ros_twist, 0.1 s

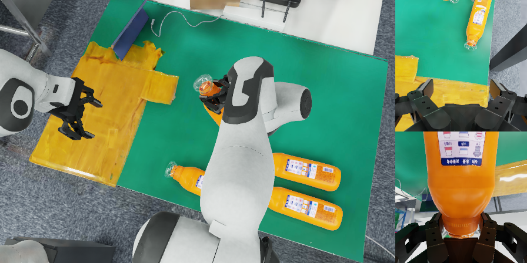R 610 -201 299, 25 72 -65, -94 34 2, 50. L 435 92 325, 3 -47 -88, -100 -7 0, 85. Camera 169 -266 1223, 32 7 -95, 23 -97 0

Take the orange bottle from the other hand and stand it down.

right_twist: {linear: {x: 0.039, y: -0.025, z: 0.030}, angular: {x: 0.28, y: -0.12, z: -0.32}}
right_gripper: {position: 0.010}
left_twist: {linear: {x: 0.087, y: -0.113, z: -0.042}, angular: {x: -0.35, y: -0.02, z: 0.16}}
left_gripper: {position: 0.085}
